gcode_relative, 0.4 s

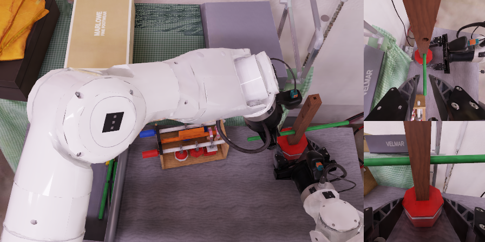R 423 -270 -66, 91 16 -38, 18 -98 0, 72. L 410 -191 50, 7 -37 -93, -98 -18 0, 28. Camera 24 3 876, 44 0 -90, 1 -100 0

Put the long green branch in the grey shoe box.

T1 G91 G1 X0.0 Y0.0 Z0.0 A0.0 B0.0 C0.0 S30.8
T2 G91 G1 X0.4 Y-3.7 Z-1.9 A-0.1 B0.1 C-0.1 S28.3
